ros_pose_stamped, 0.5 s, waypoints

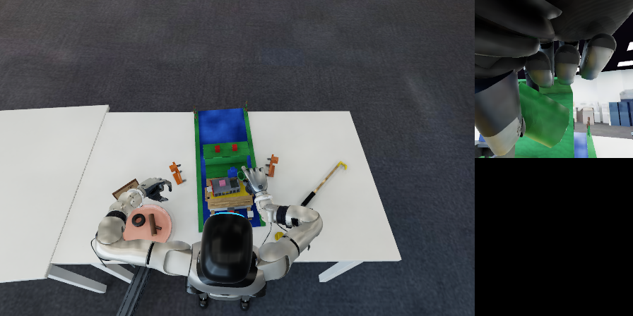R 355 -48 135, 55 39 -74, -73 -19 -65, 35, tips -14 -74 126, -14 -122 125, -1 -83 78, 13 -85 73, 29 -88 66. L 263 230 121, -11 -70 -70, 99 -15 -1, 30, tips 20 69 134, 19 111 132, 19 80 82, 32 83 74, 44 86 63. Camera -161 -29 1119, 51 1 -86, 5 -100 2
right_pose: {position: {x: 0.3554, y: -0.0484, z: 0.1353}, orientation: {x: -0.761, y: 0.537, z: -0.121, w: 0.343}}
right_gripper: {position: 0.0350}
right_thumb: {thumb_x: -0.0136, thumb_y: -0.0738, thumb_z: 0.1255}
right_index: {index_x: -0.0139, index_y: -0.1216, index_z: 0.1247}
right_middle: {middle_x: -0.0013, middle_y: -0.0825, middle_z: 0.0780}
right_ring: {ring_x: 0.0131, ring_y: -0.0845, ring_z: 0.0734}
right_little: {little_x: 0.0285, little_y: -0.0881, little_z: 0.0662}
left_pose: {position: {x: 0.2629, y: 0.2301, z: 0.1211}, orientation: {x: 0.698, y: 0.604, z: -0.295, w: 0.247}}
left_gripper: {position: 0.0297}
left_thumb: {thumb_x: 0.0201, thumb_y: 0.0687, thumb_z: 0.1340}
left_index: {index_x: 0.0186, index_y: 0.1112, index_z: 0.1325}
left_middle: {middle_x: 0.0195, middle_y: 0.0800, middle_z: 0.0824}
left_ring: {ring_x: 0.0322, ring_y: 0.0826, ring_z: 0.0744}
left_little: {little_x: 0.0443, little_y: 0.0856, little_z: 0.0631}

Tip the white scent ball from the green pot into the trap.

right_pose: {position: {x: 0.3523, y: -0.0407, z: 0.1269}, orientation: {x: -0.776, y: 0.496, z: -0.226, w: 0.318}}
right_gripper: {position: 0.0000}
right_thumb: {thumb_x: -0.0137, thumb_y: -0.0737, thumb_z: 0.1256}
right_index: {index_x: -0.0138, index_y: -0.1212, index_z: 0.1247}
left_pose: {position: {x: 0.2629, y: 0.2303, z: 0.1210}, orientation: {x: 0.699, y: 0.603, z: -0.295, w: 0.247}}
left_gripper: {position: 0.0335}
left_index: {index_x: 0.0187, index_y: 0.1104, index_z: 0.1322}
